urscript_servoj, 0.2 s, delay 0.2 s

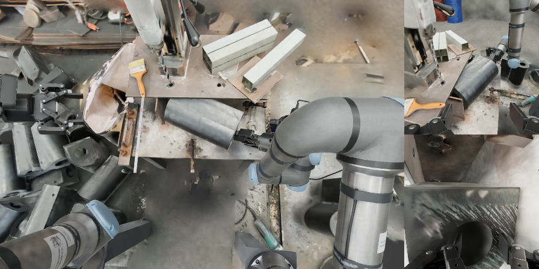R joints -87 -154 -124 49 151 45, 483 -180 62, 27 89 -36, -10 -35 -93, 56. L joints -42 -83 -121 -107 41 -222, 429 282 366, 27 -82 -50, -95 -31 -1, 82. Camera 213 -112 893, 30 8 -95, 10 -99 -5
servoj([-1.5099, -2.6913, -2.1570, 0.8567, 2.6434, 0.7785]) # right
rq_move(92) # right
servoj([-0.7404, -1.4424, -2.1056, -1.8629, 0.7170, -3.8757]) # left
rq_move(15) # left

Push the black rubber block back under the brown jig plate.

servoj([-1.5108, -2.6968, -2.1514, 0.8660, 2.6495, 0.7791]) # right
rq_move(90) # right
rq_move(16) # left
